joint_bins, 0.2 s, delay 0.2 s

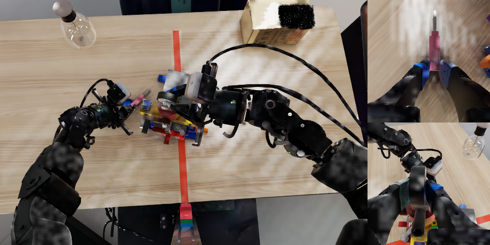R joints 46 43 -65 92 51 29 -11, 318 22 247, 27 90 -35, 96 -29 1, 14. L joints -44 -18 64 12 -21 -41 -16, 381 136 14, 43 -56 -71, -78 -62 2, 12. Camera 154 1 750, 22 -2 -98, -5 -100 1

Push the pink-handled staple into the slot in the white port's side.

128 128 128 128 128 128 128 0 128 128 129 127 129 128 126 0
